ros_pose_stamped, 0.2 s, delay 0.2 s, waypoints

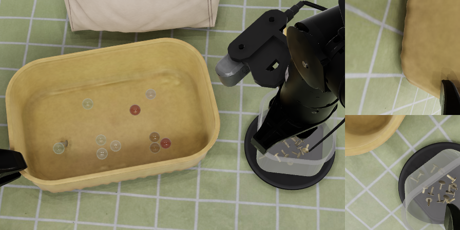R 355 -134 84, 8 4 -100, 72 -70 3, 7. L 299 186 65, 40 -71 -58, 28 -50 82, 13. Camera 14 -15 865, 40 2 -91, 4 -100 -1
right_pose: {position: {x: 0.3550, y: -0.1343, z: 0.0838}, orientation: {x: -0.920, y: -0.390, z: -0.042, w: 0.002}}
right_gripper: {position: 0.0066}
left_pose: {position: {x: 0.2992, y: 0.1860, z: 0.0653}, orientation: {x: 0.859, y: 0.223, z: 0.116, w: 0.446}}
left_gripper: {position: 0.0128}

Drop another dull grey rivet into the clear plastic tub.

right_pose: {position: {x: 0.3571, y: -0.1382, z: 0.0558}, orientation: {x: -0.917, y: -0.396, z: -0.041, w: 0.001}}
right_gripper: {position: 0.0114}
left_pose: {position: {x: 0.2996, y: 0.1865, z: 0.0646}, orientation: {x: 0.859, y: 0.227, z: 0.117, w: 0.444}}
left_gripper: {position: 0.0115}
